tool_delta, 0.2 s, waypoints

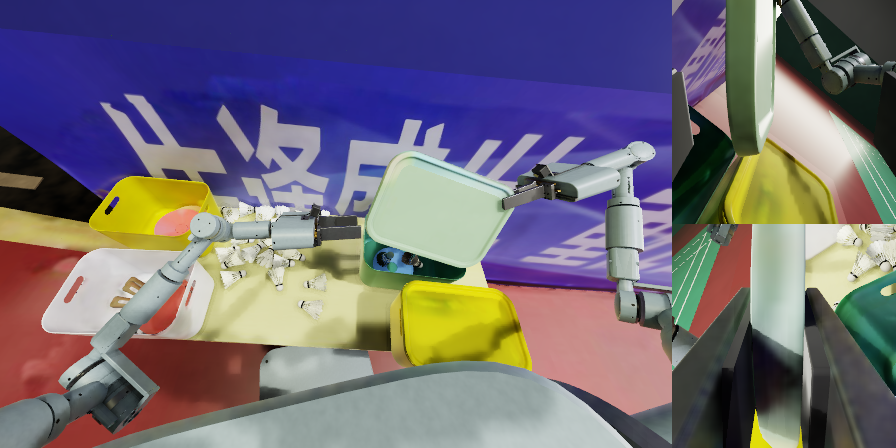R 432 409 336, -91 31 -26, -1 62 78, 12. L 70 457 282, 100 -6 5, 0 -63 -78, 67. Base. Head -11 58. Camera 850, 5 85 53, 100 -6 0

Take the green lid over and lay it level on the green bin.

R500500500499501500488 L517493496500500504501 B500500500 E500499
